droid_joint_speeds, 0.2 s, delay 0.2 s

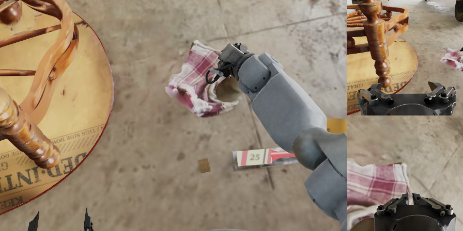R joints -20 79 -9 21 -5 -13 -13, 686 -236 22, 61 8 -79, 59 -71 39, 9. L joints 111 -76 -30 -123 -10 16 -1, 307 214 240, 81 -11 -57, -13 -99 0, 97. Camera 124 22 1246, 32 -7 -95, -21 -98 0

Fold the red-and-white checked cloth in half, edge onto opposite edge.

[0.00, 0.00, 0.00, 0.01, 0.00, 0.00, 0.00, 1.00, 0.00, 0.00, 0.00, 0.00, 0.00, 0.00, 0.00, 0.00]
